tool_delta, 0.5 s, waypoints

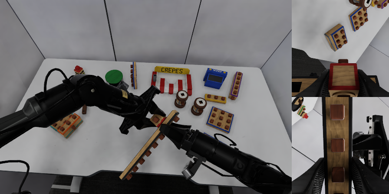R 56 442 198, -85 8 52, -38 -78 -49, 31. L 31 434 225, 68 73 8, 59 -62 52, 31. Camera 695, 0 83 56, 100 0 0

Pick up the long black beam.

R510499486503502502469 L513499498500502498469
